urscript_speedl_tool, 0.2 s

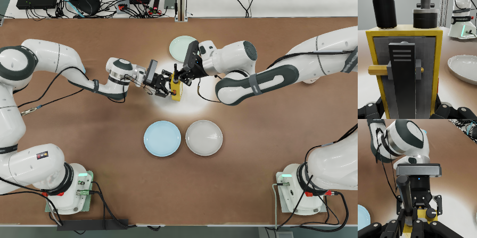R -11 820 517, -70 69 18, 23 -3 97, 16. L -21 980 541, 93 31 -22, -23 2 -97, 71. Camera 1055, -1 94 35, 100 1 0

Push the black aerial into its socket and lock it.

speedl(in_tool([-0.005, 0.000, 0.005, 0.00, 0.00, 0.00]), a=5) # right
rq_move(255) # right
speedl(in_tool([0.000, -0.003, -0.001, 0.00, 0.00, 0.00]), a=5) # left
rq_move(165) # left
